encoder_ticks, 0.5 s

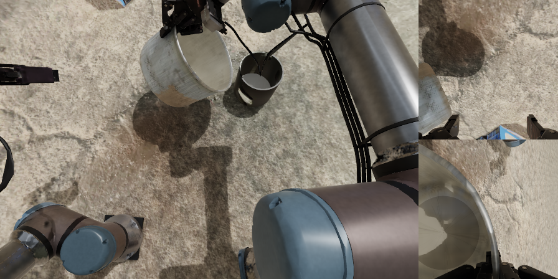R joints 100 -71 78 -96 -40 0, 559 137 353, -13 75 -65, -10 64 76, 4. L joints 73 -127 111 -103 -82 -16, 369 364 436, 51 -2 -86, -2 100 -3, 87. Camera 149 -18 830, 26 4 -96, 7 -100 -2
3186,1242,2938,955,1593,2049,4,2880,600,3311,879,1110,1867,87

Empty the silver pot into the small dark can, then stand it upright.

3186,1242,2935,955,1593,2049,0,2880,600,3311,879,1110,1867,87
